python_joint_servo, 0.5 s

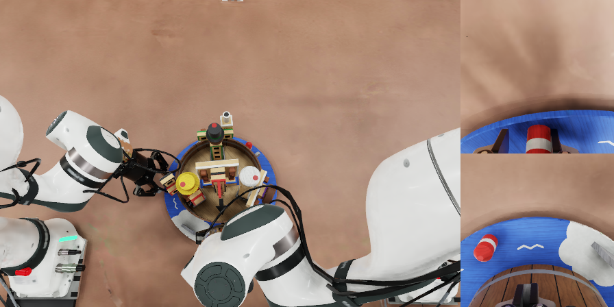R joints 48 20 43 -126 -41 134 -62, 38 22 113, 26 2 -97, -5 100 1, 9. L joints -36 6 -18 -160 -99 154 -28, 177 202 34, -19 -51 -84, 94 -33 -1, 40. Camera 0 1 849, 32 1 -95, 1 -100 0
right.servo_j([0.845, 0.342, 0.750, -2.195, -0.724, 2.331, -1.084])
right.gripper.move(0.009)
left.servo_j([-0.635, 0.110, -0.317, -2.790, -1.735, 2.695, -0.490])
left.gripper.move(0.040)

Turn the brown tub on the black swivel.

right.servo_j([0.864, 0.390, 0.741, -2.135, -0.718, 2.298, -1.060])
right.gripper.move(0.000)
left.servo_j([-0.645, 0.089, -0.324, -2.792, -1.768, 2.681, -0.488])
